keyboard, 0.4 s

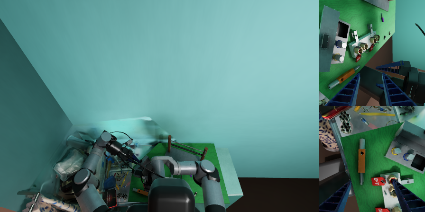R -100 1050 348, -34 93 9, 23 -1 97, 75. L -167 1011 464, 79 57 -22, 55 -82 -16, 41. Camera 1267, -1 71 71, 100 2 0

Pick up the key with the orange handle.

R> a24 f40 s9 e1 j1
